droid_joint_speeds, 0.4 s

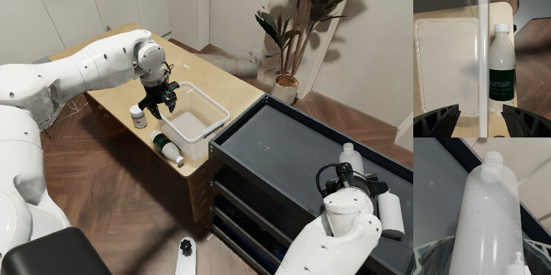R joints -62 -105 94 -85 -74 29 50, 651 -103 195, 83 13 -54, 47 -68 56, 57. L joints -14 -22 24 -67 -8 -7 -76, 456 484 196, 9 -1 -100, -99 8 -9, 38. Camera 113 -67 816, 45 46 -77, 70 -71 -1

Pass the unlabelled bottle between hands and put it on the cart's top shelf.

[0.21, 0.14, 0.30, 0.50, 0.19, 0.25, -0.09, 0.43, 0.00, 0.00, 0.00, 0.00, 0.00, 0.00, 0.00, 0.50]
